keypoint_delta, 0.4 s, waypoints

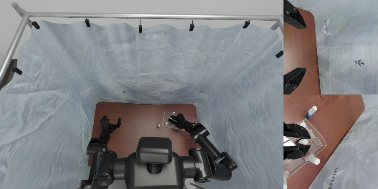R 261 1391 360, -50 71 50, 70 0 71, 17. L -243 1260 342, 13 56 82, 99 -1 -15, 105. Camera 1486, 0 92 40, 100 0 0

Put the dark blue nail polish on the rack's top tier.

R501493501484500483510500512 L500500500500500500500500500
